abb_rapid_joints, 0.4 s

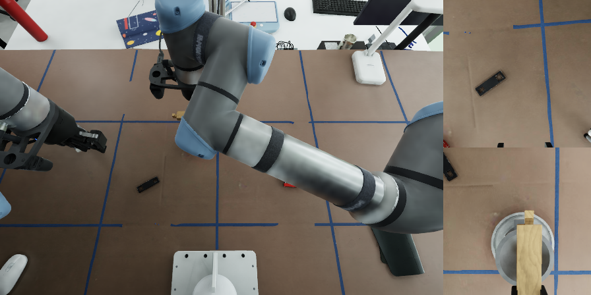R joints 36 -25 74 -103 114 -28, 522 40 193, -2 -1 -100, 100 -2 -2, 25. L joints -45 -106 -125 -78 -120 129, 403 319 231, 0 0 -100, 10 99 0, 46. Camera 227 -15 696, 35 -1 -94, -1 -100 1
T_ROB_R: MoveAbsJ [36.1,-24.5,74.3,-102.6,113.7,-27.6], vmax, fine, tool0;
T_ROB_R: g_MoveTo 25.4;
T_ROB_L: MoveAbsJ [-44.8,-106.1,-124.6,-77.6,-120.0,128.8], vmax, fine, tool0;
T_ROB_L: g_MoveTo 45.6;

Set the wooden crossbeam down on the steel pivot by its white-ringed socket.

T_ROB_R: MoveAbsJ [36.0,-24.4,74.0,-102.2,113.8,-27.6], vmax, fine, tool0;
T_ROB_R: g_MoveTo 0.4;
T_ROB_L: MoveAbsJ [-44.9,-106.2,-124.8,-77.2,-119.9,129.0], vmax, fine, tool0;
T_ROB_L: g_MoveTo 45.3;
